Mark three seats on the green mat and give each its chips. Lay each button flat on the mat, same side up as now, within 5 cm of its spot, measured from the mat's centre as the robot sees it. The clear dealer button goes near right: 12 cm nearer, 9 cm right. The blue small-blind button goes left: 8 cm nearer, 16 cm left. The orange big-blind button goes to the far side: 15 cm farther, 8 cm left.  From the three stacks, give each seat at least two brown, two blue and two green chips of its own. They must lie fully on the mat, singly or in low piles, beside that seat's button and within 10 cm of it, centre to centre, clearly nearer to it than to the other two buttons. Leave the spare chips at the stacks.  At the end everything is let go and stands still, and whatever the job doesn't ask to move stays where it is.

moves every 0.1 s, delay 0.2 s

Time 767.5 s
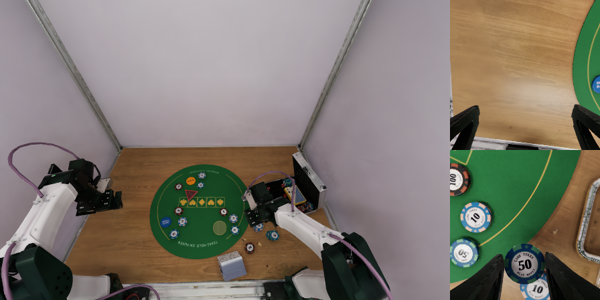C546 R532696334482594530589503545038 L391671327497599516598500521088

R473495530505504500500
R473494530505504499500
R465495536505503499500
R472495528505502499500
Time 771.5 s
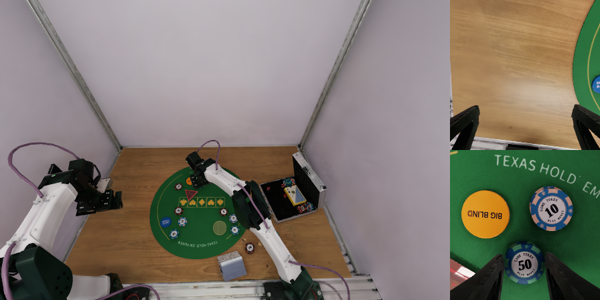C546 R472704380483593534590501543038 L391671327497599516598500521089

R501501502
R501498502
hold
hold
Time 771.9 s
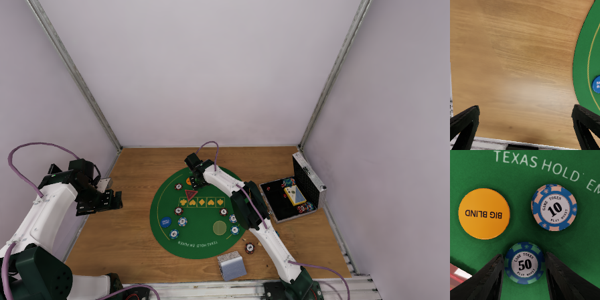C546 R472705380484593534590499543038 L391671327497599516598500521089

hold
hold
hold
hold
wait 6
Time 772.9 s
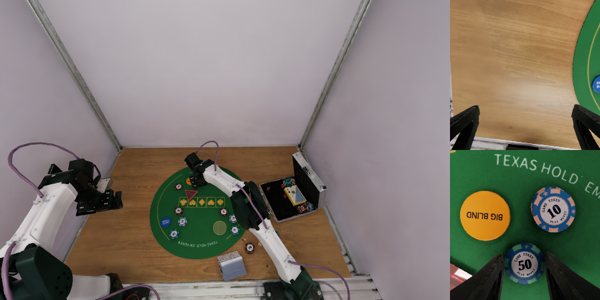C546 R471704380484592535590500543038 L391671327497599516598500521089

R500501499500500500519
R500501499500500500519
R500501499500500500514
hold
hold
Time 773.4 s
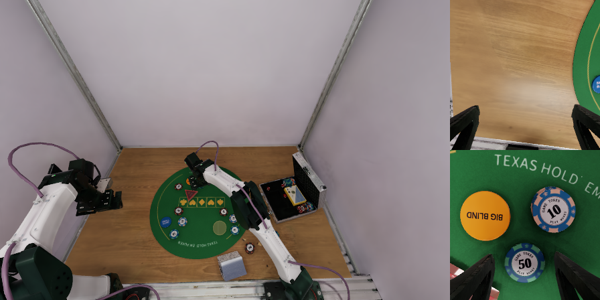C546 R471704380484592535590500543056 L391671327497599516598500521089

hold
R500496499
R500491499
R501484499
R501477499
R502467498
R504460496499500500500
R515463485496500498500
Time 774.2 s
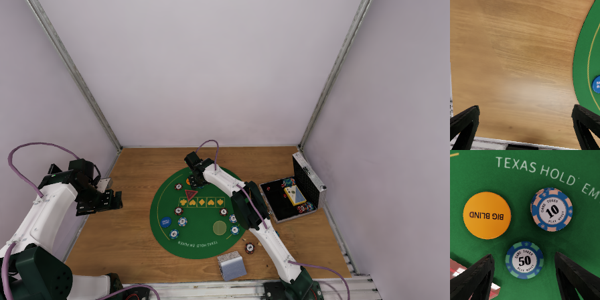C546 R471702380484592535590500543057 L391671327497599516598500521089

R525465475495500498500
R531471468493500497500
R534470463494500498500
R533468468496500501500
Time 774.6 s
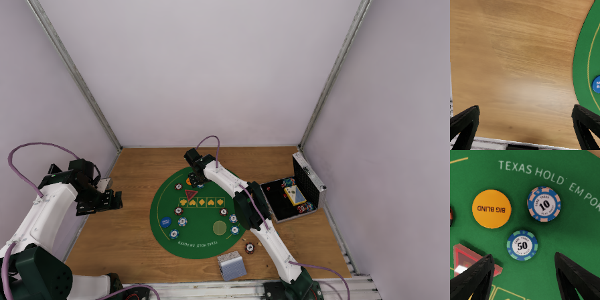C546 R475697377487594532590498543057 L391671327497599516598500521089

R535476466496500501500
R525480477
R522483478499499502500
R523484477499498502500
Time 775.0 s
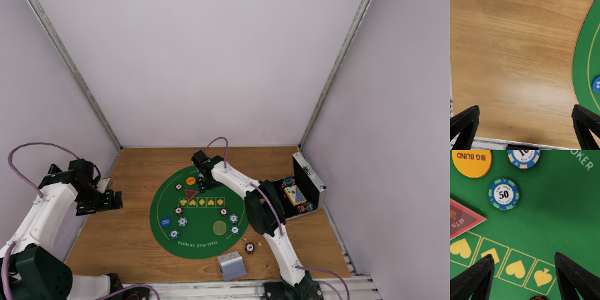C546 R488692365492597524591498541057 L391671327497599516598500521089

R530486469497498501500
R524483476498498501500
R523480478499498502500
R525483475498498501500
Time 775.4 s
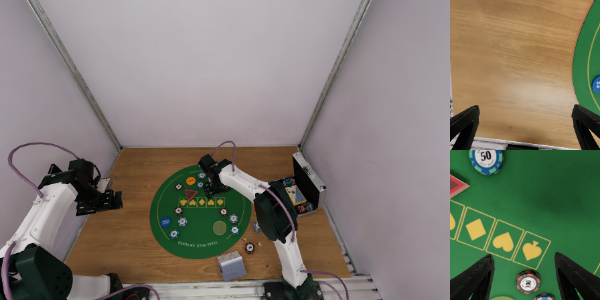C546 R495691358493598521591498541057 L391671327497599516598500521089

R533489466495498500500
R526488473496498500500
R526487472496498500500
R527489469496497500500
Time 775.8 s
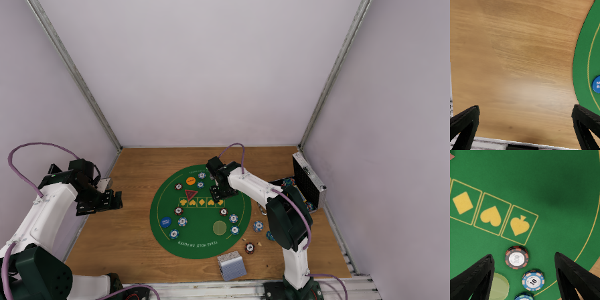C546 R504688351494598519591498540057 L391671327497599516598500521089

R534492461493497498500
R528491468495497499500
R528490470495498499500
R530493466494497499500
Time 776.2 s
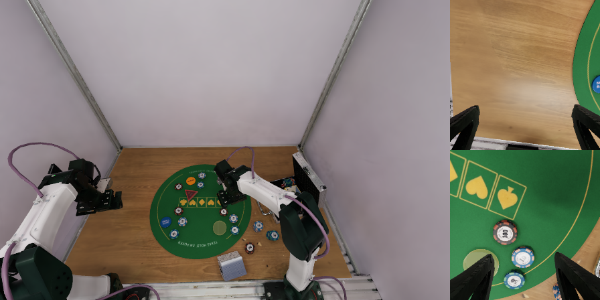C546 R511687345495599516591498541057 L391671327497599516598500521089

R536495459492498498500
R529494466493498499500
R529493465493497499500
R529495464493497498500
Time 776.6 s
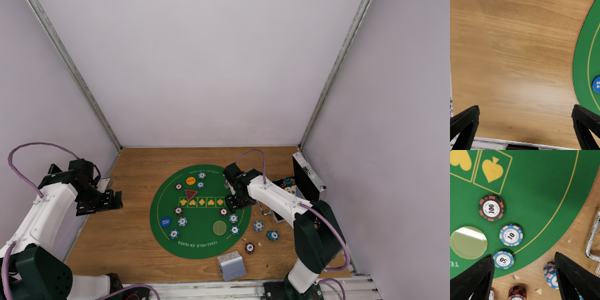C546 R521685337496599513592498540057 L391671327497599516598500521089

R535497458491497498500
R529496464493497498500
R528495465492497498500
R525497466492497498500
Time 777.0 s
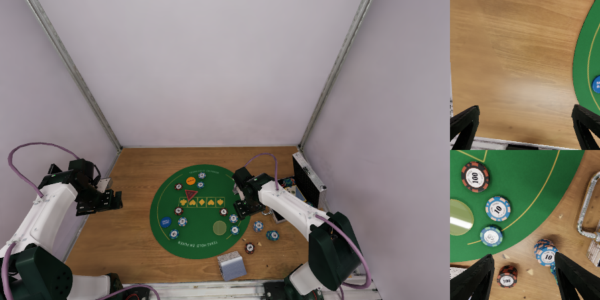C546 R528684331497599510592498540057 L391671327497599516598500521089

R526499465491497498500
R525499466492497498500
R520498470493497499500
R517499473493497499500
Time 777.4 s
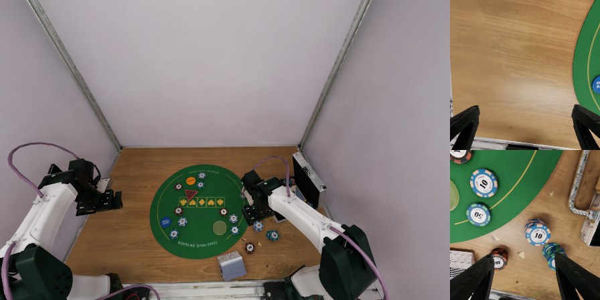C546 R536683325499600507592498540057 L391671327497599516598500521089

R514500476493497499500
R512501477493498499500
R511501478494498500500
R510500479494498500500
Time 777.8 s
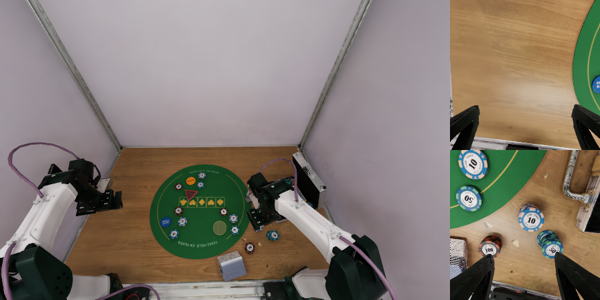C546 R540682321500600505591498541057 L391671327497599516598500521089

R510499479494498500500
R509500480494498500500
R507501482494498500500
R506501483494498500500
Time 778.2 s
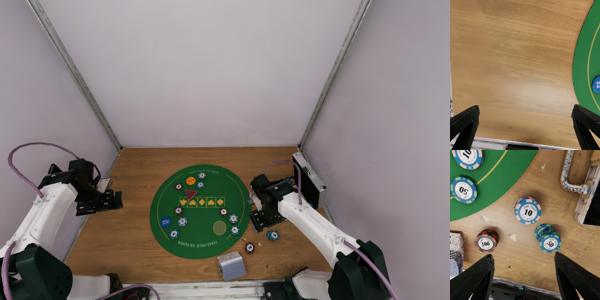C546 R543682319501600504591498541057 L391671327497599516598500521089

R504501485495498500500
R503501486495498500500
R503501486495498500500
R503501486495498500500
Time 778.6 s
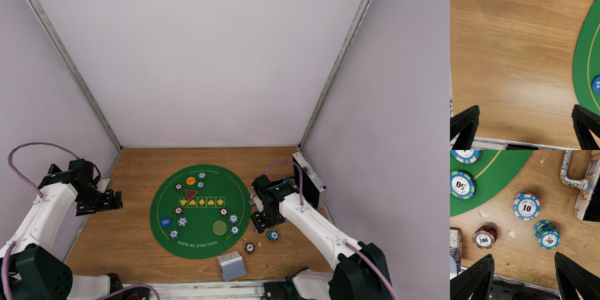C546 R543682318501600503591498541057 L391671327497599516598500521089

R503500488496498500500
R502500492497499500500
R501500496
hold
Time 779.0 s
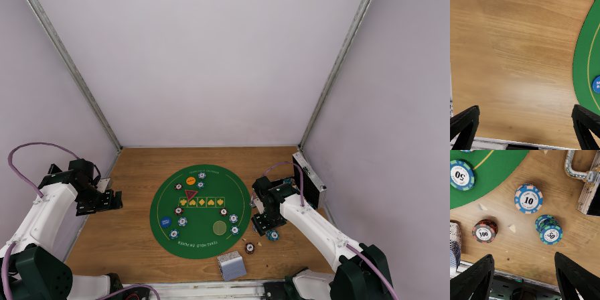C546 R544682315501600500591499542057 L391671327497599516598500521089

hold
hold
hold
hold
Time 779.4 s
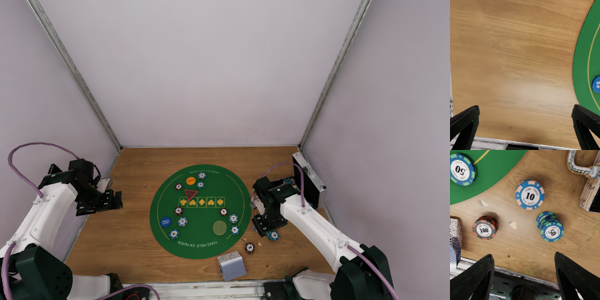C546 R544682314501600499590499543057 L391671327497599516598500521089

hold
hold
hold
hold
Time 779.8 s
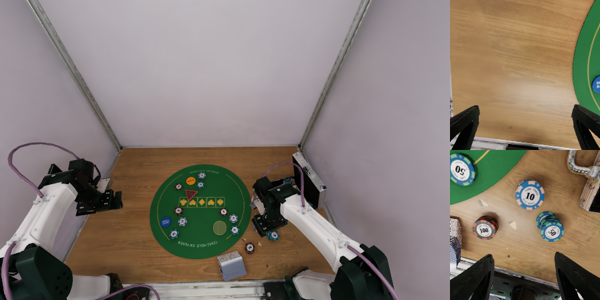C546 R544682314501600499590499543057 L391671327497599516598500521089

hold
hold
hold
hold
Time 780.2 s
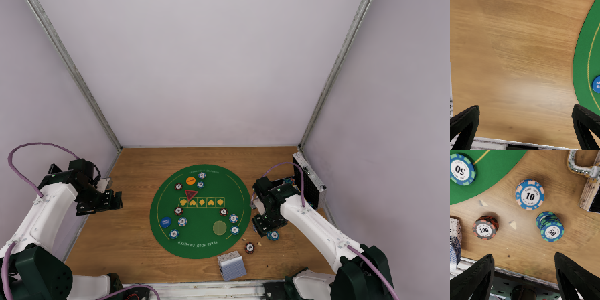C546 R544682314501600499590499543057 L391671327497599516598500521089

hold
hold
hold
hold
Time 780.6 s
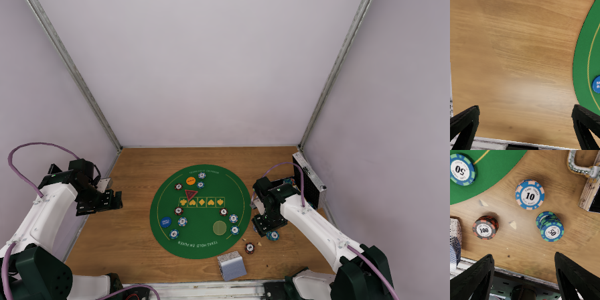C546 R544682314501600499590499543057 L391671327497599516598500521089

done
